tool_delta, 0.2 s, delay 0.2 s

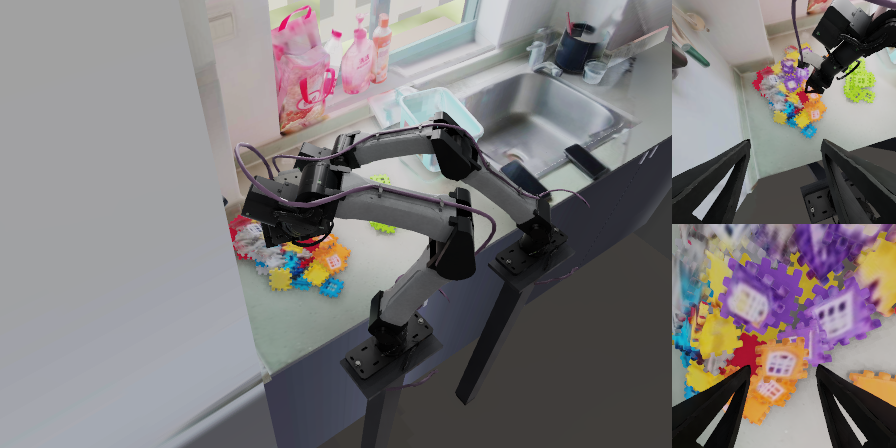R -46 1054 901, -32 94 -14, 18 21 96, 67. L -78 795 674, -19 79 58, 95 0 31, 71. Camera 1093, 1 76 65, 100 -1 0

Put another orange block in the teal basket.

R493498507502497499501 L500500500500500500501
